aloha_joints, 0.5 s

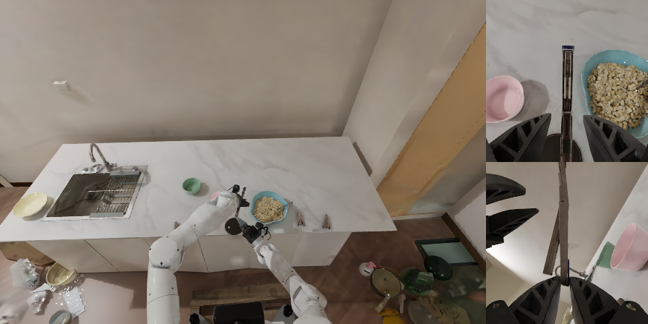R joints -57 -72 41 -52 104 -2 39, 603 -12 127, 77 59 23, 40 -16 -90, 7. L joints -3 -77 8 -59 -118 39 31, 656 -29 206, 58 -25 -77, -39 -92 0, 31. Camera -65 -10 1250, 69 -4 -72, -8 -100 -2
[-0.059, -1.343, 0.144, -1.032, -2.061, 0.676, 0.537, 0.40, -0.997, -1.265, 0.723, -0.899, 1.823, -0.039, 0.683, 0.10]

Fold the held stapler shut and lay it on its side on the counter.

[-0.017, -1.490, 0.180, -0.763, -1.888, 0.508, 0.333, 0.41, -0.997, -1.265, 0.723, -0.899, 1.823, -0.039, 0.683, 0.00]
